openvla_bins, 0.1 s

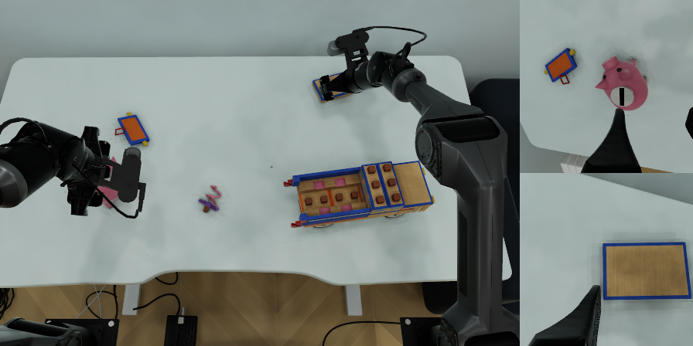R 199 -214 968, -17 -7 98, 94 -30 14, 99. L -286 8 721, -7 16 98, -8 98 -17, 59. Camera 854, 1 -40 -92

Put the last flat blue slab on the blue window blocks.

128 128 128 128 128 128 255 128 128 128 128 128 128 150
